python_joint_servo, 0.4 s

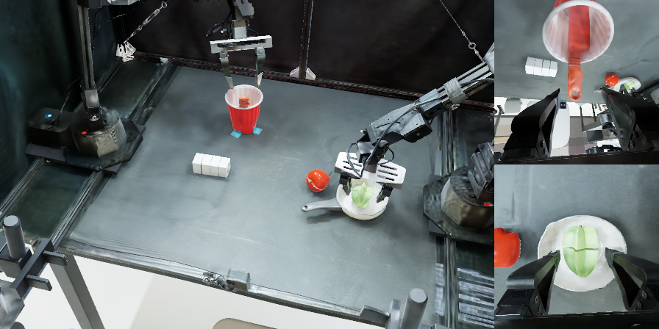R joints 13 -6 48 -12 51 119, -27 -227 32, 17 -2 -98, -13 -99 -1, 62. L joints 37 9 3 -27 84 -73, 138 107 180, -41 -21 -89, 40 -92 3, 58. Camera -858 -157 931, 68 18 -71, 25 -97 0
right.servo_j([0.226, -0.104, 0.840, -0.210, 0.886, 2.078])
right.gripper.move(0.062)
left.servo_j([0.648, 0.149, 0.056, -0.474, 1.458, -1.274])
left.gripper.move(0.058)

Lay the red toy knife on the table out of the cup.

right.servo_j([0.230, -0.173, 0.791, -0.191, 1.000, 2.057])
